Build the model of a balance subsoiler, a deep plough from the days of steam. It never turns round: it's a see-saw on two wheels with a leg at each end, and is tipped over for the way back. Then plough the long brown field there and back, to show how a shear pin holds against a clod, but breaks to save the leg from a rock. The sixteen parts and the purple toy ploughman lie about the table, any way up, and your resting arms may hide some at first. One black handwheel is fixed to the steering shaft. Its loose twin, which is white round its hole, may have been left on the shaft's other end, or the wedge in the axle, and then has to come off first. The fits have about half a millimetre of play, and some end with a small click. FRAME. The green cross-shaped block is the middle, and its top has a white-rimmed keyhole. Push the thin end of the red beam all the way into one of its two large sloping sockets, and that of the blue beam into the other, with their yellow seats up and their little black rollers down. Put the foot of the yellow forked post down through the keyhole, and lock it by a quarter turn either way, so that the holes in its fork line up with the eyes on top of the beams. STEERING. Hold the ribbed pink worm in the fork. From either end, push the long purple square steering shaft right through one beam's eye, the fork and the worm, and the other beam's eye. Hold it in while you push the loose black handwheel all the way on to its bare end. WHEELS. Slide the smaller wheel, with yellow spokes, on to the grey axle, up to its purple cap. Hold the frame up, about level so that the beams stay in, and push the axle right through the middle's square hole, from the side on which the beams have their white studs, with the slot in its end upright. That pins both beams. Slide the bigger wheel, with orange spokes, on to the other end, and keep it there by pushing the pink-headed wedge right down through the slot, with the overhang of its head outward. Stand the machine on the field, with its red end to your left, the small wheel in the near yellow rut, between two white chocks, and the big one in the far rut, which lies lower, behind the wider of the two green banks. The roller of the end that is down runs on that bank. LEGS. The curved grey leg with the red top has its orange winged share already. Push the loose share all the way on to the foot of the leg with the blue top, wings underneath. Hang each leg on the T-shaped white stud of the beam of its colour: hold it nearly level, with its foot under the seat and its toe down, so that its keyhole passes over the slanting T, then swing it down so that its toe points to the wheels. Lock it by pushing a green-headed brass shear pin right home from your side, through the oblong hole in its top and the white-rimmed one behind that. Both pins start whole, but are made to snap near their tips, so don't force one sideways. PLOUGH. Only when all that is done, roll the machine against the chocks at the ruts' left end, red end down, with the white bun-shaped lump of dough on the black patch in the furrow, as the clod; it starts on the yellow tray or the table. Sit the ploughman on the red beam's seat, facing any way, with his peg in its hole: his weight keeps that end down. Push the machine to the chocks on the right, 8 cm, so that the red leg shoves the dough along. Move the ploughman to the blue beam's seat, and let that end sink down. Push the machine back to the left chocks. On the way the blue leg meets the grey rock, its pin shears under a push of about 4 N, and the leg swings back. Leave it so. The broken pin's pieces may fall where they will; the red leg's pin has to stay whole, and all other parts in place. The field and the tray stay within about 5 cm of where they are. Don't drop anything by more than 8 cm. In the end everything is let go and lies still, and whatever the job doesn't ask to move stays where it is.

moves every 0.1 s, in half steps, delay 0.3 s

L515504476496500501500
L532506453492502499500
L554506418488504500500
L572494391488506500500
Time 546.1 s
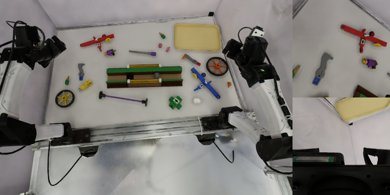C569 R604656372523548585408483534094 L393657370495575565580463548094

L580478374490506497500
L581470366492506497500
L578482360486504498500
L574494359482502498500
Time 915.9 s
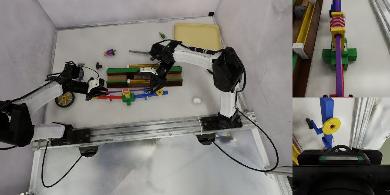C569 R504694333454570445507441420045 L448693330583555502502500400020

R501504506508500499490 L496506503
R501504506508500497490 L496506503
R501504506508500497490 L496506503
R501504506508500499490 L496506503
R501504506508500499490 L496504503
R503504506506500499490 L498504502
R503502504
R504502501
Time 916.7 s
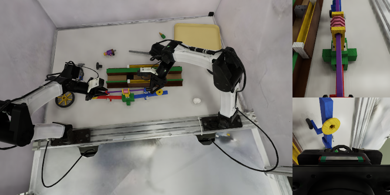C569 R503695333454570445508442419045 L448693330583555502503499400020

R504500501
R504500501
R504500501
R504498501
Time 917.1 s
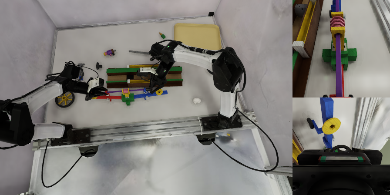C569 R503695333454571446508443418045 L447694330583555502503499400020

R504498501
R504498499
R504498499
R504498499
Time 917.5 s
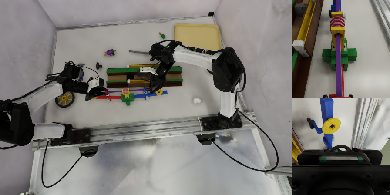C569 R503695334454571447508443418045 L447694331583556502503499400020

hold
hold
hold
L506496497502504498517
L515490494501508496517
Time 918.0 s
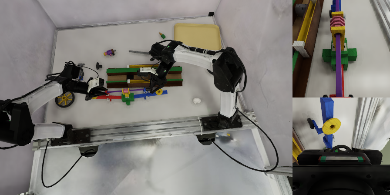C569 R503695334454571447508444417045 L447694331583556502503499400020

L508494497502504498516
R498496498 L500498502500500500500
R498496498 L487488506502500498500
R498496498 L479478507503504496500
R498496498 L458458518506502499500
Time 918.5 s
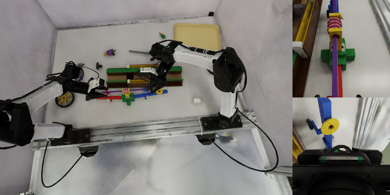C569 R504695334455572448507445417045 L448694330583556501502499400036

R497496496 L441440528506500503500
R497498496 L437440569500494516516
R497498496 L439452601491488525516
R498498498 L439490629487484536522
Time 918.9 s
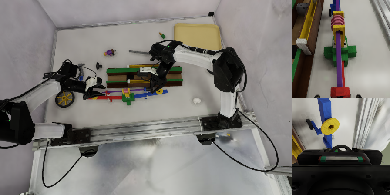C569 R504695334455572448507445417045 L444691332583556503503500400036

R498498498 L430522641487480542513
R498498498 L416550644490478546520
R498498498 L409560651494476547513
R498498498 L404574644494474547511
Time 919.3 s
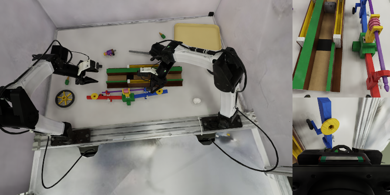C569 R504695334455572448507445417045 L436683351577564508509502400059

L403586632496474545500
L423592589493478537500
L445594558492482529500
L472574534496488519500
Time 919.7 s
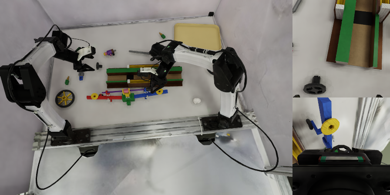C569 R504695334455572448507444417045 L424692374562577512518501402076

L492554529502492514500
L497530525505494509500
L496520519505494507500
L499516510503496506500
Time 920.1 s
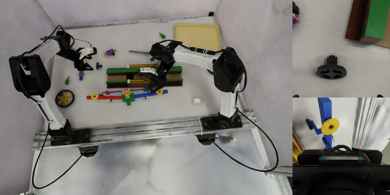C569 R504695334455572447507444417045 L418706381552585511524497403077

L501514506
L500516502
L500516500
L500514500
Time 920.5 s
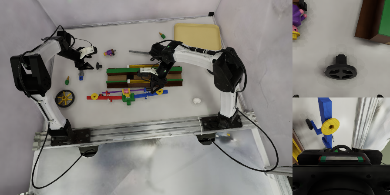C569 R504695334455572447507444418045 L417707384550585514526500403077

L500510500
L500504502
hold
hold
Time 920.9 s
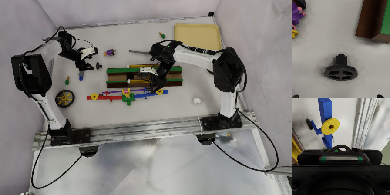C569 R504695334455572447507444418045 L417708384549586514527500404077

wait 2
L507498509504508501500
L515498520508514503500
L520512513504510501500
L521520507500506502500
L512514502
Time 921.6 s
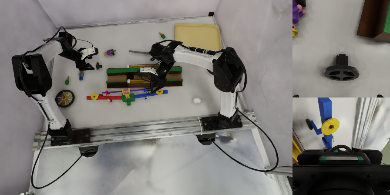C569 R504695333455572447507444418045 L417710384548587513527500404077

L509516505
L509520505
L511526505
L513526504
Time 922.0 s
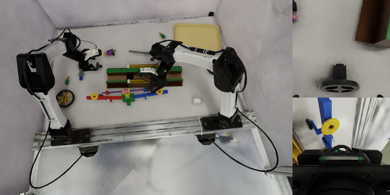C569 R504695333455572447507444418045 L420713384548587511523500403077

L511518505
L509514505
L509512505
L506510503
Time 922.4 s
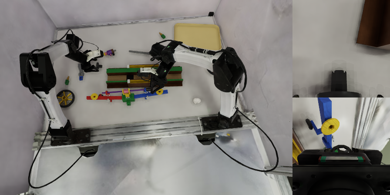C569 R504695333455572447507444418045 L422717385548587511523500403077

L505508505
L501504506
L500504502
L500504502
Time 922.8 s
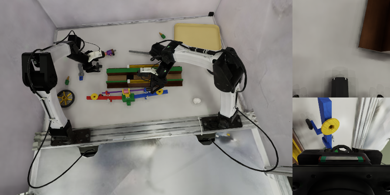C569 R504695333455572447507444418045 L423718385548587512523500403077

L500500502502500500492
L500500500500500500492
L500500500500500500484
L500500500500500500484
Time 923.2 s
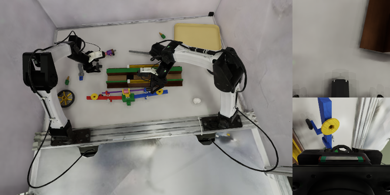C569 R504695333455572447507444418045 L423719385548587511523500403076

L500500500500500500484
L500500500500500500484
L500500500500500500484
L500500500500500500484
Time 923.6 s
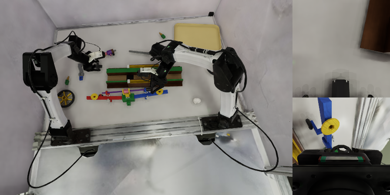C569 R504695334455572447507444418045 L423719385548587512523500403056

L500500500500500500484
L500500500500500500492
L500500500500500500492
L500500500500500500492
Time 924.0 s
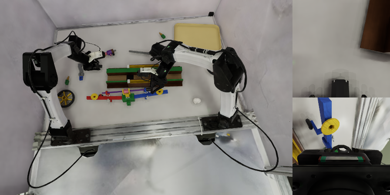C569 R504695334455572447507444418045 L423719385548587512523500403046

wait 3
L497466506504502497490
L494432515507502495490
L495414493505504491490
L496396472503506490490
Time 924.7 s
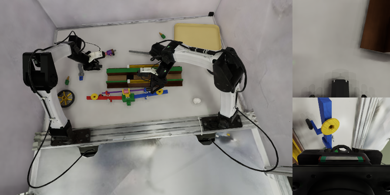C569 R504695334455572447507444418045 L423719385548587512523500403046

L504386421501514476490
L508378382501518466490
L512390345502520453490
L520402332503522447490
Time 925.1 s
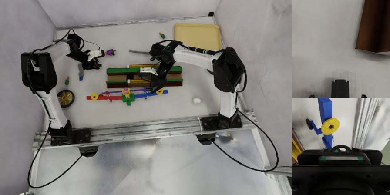C569 R504695334455572447507444418045 L424714384549587510522499402046

L530414333506522443490
L537418338510520438490
L539424356518514439490
L537430372522510441490
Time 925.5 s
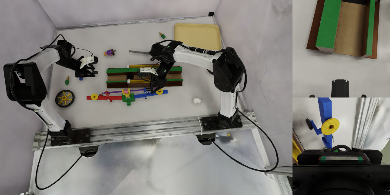C569 R504695334455572447507444418045 L424702362562578504515494401046

L537448398518506451490
L536466419511506460490
L532482451506504471490
L529490476505502479490
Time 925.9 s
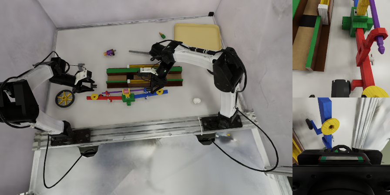C569 R504695334455572447507444418045 L429696338579562502507494400046

L520486497510500485490
L515480506510500487490
L511474507508498487490
L509474505506498487490
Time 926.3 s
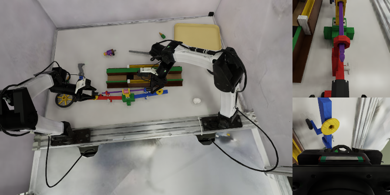C569 R504695334455572447507444418045 L432697330584554500504494400046

L508474503505498489490
L508476501505498489490
L508478501505498491490
L506484499503500494490
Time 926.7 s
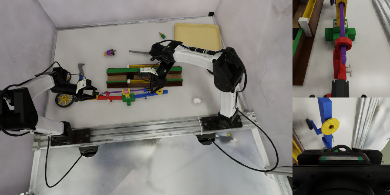C569 R504695334455572447507444418045 L433697330585553502504496400046

L504492497
hold
hold
hold
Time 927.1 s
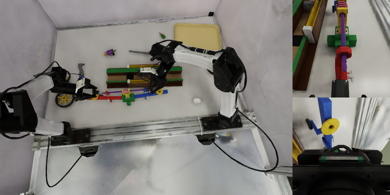C569 R504695334455572447507444418045 L434694331587549504505499400046

L500504498
L500504498
L500502498
hold
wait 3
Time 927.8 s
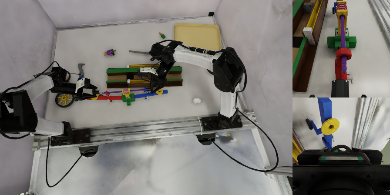C569 R504695334455572447507444418045 L434694331587549503505498400046

hold
hold
hold
hold
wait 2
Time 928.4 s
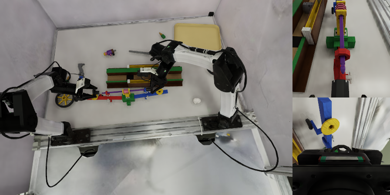C569 R504695334455572447507444418045 L434694330587549503505497400046

L500506498500498498490
L503510496502496498490
L503512496
L507510495
L510502501
L508498503
L506496503503496496490
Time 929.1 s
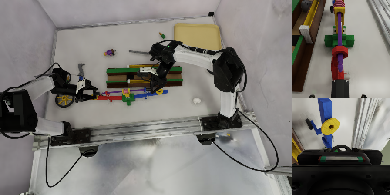C569 R504695334455572447507444418045 L434695329587549503505497400046

L503494504503496496490
L502494502503496496490
L502494502
L502494500
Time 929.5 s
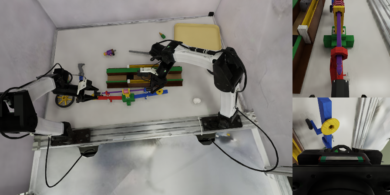C569 R504695334455572447507444418045 L435696329587549502505496400046

L502492500
L502492502
L501494504
hold
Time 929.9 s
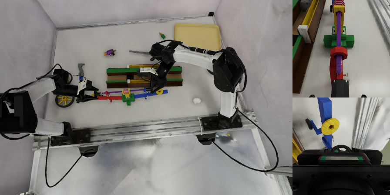C569 R504695334455572447507444418045 L435696329587548503506497400046

hold
hold
hold
L500506500498500502490
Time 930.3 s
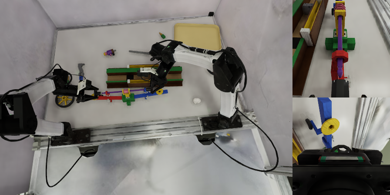C569 R504695334455572447507444418045 L436695329588547504506498400046

L500508500499500504490
L502508500
L504508499
L506510499
L508508499499500506490
L508508501501500506490
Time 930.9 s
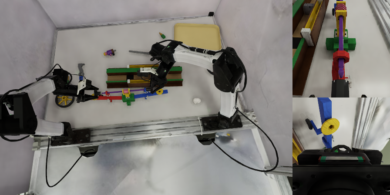C569 R504695334455572447507444418045 L436695330588547505507498400046

L508506501501500508490
L506506503501500508490
L508508503501502508490
L506510501501500508490
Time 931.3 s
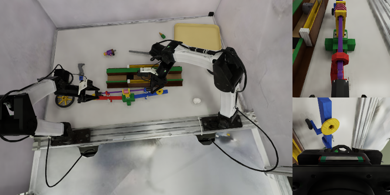C569 R504695334455572447507444418045 L437696329588547505507497400046

L506510501501500508490
L508508501501500504490
L512504500500502502490
L510504499
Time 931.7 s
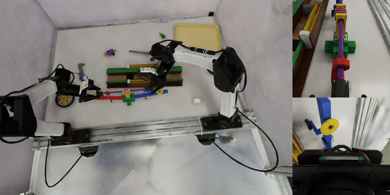C569 R504695334455572447507443418045 L438695330588547505507497400046

L506504499
L504504499
L502504498
L502504498
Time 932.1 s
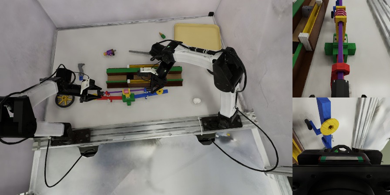C569 R504695334455572447507443418045 L440695330589546504507497400046

L502504498
L502504498
L500504500
L498504500
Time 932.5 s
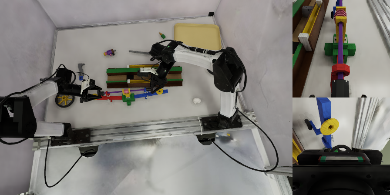C569 R504695334455572447507443418045 L440695330589546504507496400046

L498504500
L498504500
L498504500
L498504500
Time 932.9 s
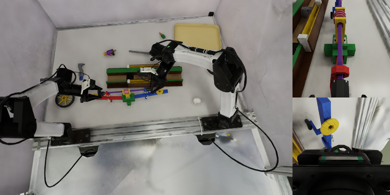C569 R504695334455572447507444418045 L440695330589546504506497400046

L498504500
L498504500
L498504500
L498504500
L498504500
L498504500
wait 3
L502500500
L506498501500500498490
L508496501
L512492500501502496490
R494494499503500504490 L510490503
R486490500503498508490 L511486505503502494490
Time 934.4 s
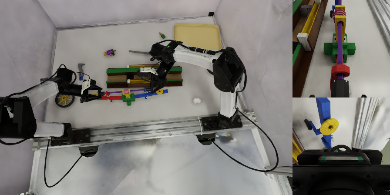C569 R504695334455572447507443418045 L440695330588547504506497400046

R480486499503498510490 L509484507503500494490
R474480499506496513490 L509480509505502493490
R468476500506494517490 L510478511507502493490
R462470499507494521490 L510474513509502491490
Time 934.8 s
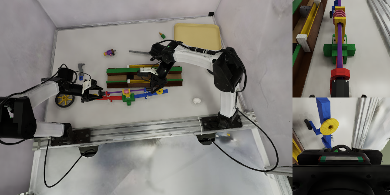C569 R504695334455572447507443418045 L441695330588547503505497400046

R460468499507494521490 L512474513509502491490
R453466498508492527490 L514470512509504489490
R445462499508492531490 L517468510510506487490
R445462499508492531490 L517468510510506487490
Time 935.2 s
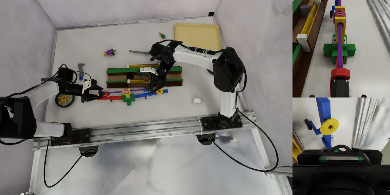C569 R504695334455572447507444418045 L441695330588547504506496400046

R439458498509490535490 L519464510510508485490
R431454499511490539490 L521462507512508482490
R429452499511490539490 L523460507512508482490
R423448498512488543490 L525460505510510481490
R417444499512488547490 L527458502511510480490
R417442499513488549490 L527458502511510478490
R423450500512490545490 L526462501510510481490
R428456502510490541490 L526466497508510481490
R434462501509492539490 L526470495508510481490
R438466502509494535490 L525472493506510483490
R440470504508494533490 L525474491506510483490
R440470502508494533490 L525474491506510483490
R440468502508494533490 L525474491506510483490
R448472503508494531490 L521480491504508485490
R454478502508494527490 L517486490502506488490
R460482503507494523490 L513490490501506490490
R468486502507496521490 L509496489499504490490
R474490501506496517490 L505500489495502493490
R476490501506496517490 L504502487495502493490
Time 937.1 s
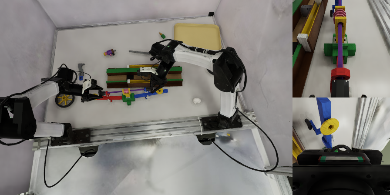C569 R504695334455572447507444417045 L441695330588548504506497400046

R480492501504496514490 L505500491497502494490
R486496500503498510490 L503500494
R492498499501498506490 L503500496499502496490
R496500499500500502490 L504498497
R502502498500500500490 L502498500502500498490
hold
hold
R502502498
R502502498
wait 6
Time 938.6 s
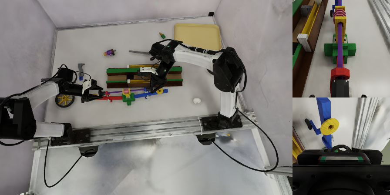C569 R504695334455572447507444417045 L441695330588548504506498400046

hold
hold
hold
R504500497500500498490 L501492506504500499490
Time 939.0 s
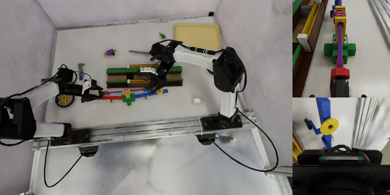C569 R504695334454572447507444418045 L441695330588548504506498400046

R508502497499500496490 L502488512506500499490
R508502497 L500484514508500501490
R512502498499500494490 L499488510506500501490
R516504498499500492490 L497494508504500503490
R518504496499500490490 L497498504
R520506495498502488490 L496500503500498502490
R520508495496502488490 L496502501498498502490
R520508495496502488490 L496502501
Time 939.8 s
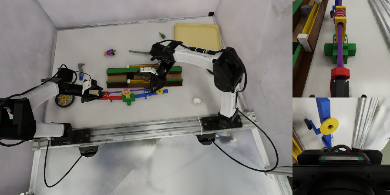C569 R504695334454572447507444418045 L441695330588548505506498400046

R520508495496502488490 L496502501
R520508495496502488490 L496502501
R520508495496502488490 L496502501
R520508495496502488490 L496502501
R518508496498502488490 L496502501
R516506496499500490490 L496502501
R516506496499500490490 L496502501
R516506496499500490490
R516506496499500490490
R514506496499500490490
R512506496499500490490
R512508496499500492490
R510508497499500492490
R510506497499500492490
R510506497499500494490
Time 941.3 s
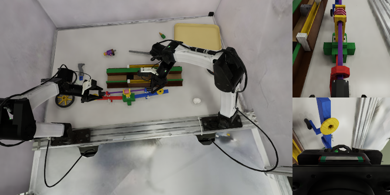C569 R504695333455572447507443418045 L441695329588548504506497400046

R510506499499500494490
R508506501
R506506499
R504506499
R504506499
R504506501
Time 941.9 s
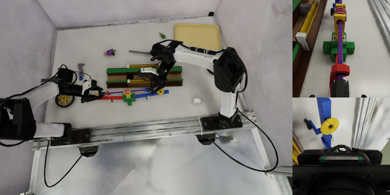C569 R505695333455572446506443418045 L441696329588548504506496400046

R504506501
R502506502
R502506502
R502506502
R500506502
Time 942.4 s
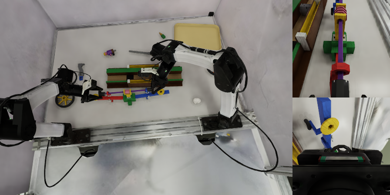C569 R505695333456572446506442418045 L441696329587548504507496400046

R500506502
R494500501502500502490 L503494504502502500490
R488496502503498506490 L507490505504502497490
R482490500503498508490 L509486505505504495490
R476484501504496512490 L510484503505506495490
R470480500504496516490 L513480504507506493490
R466480501504496518490 L513478506507506493490
R462480499503496520490 L515476504507506491490
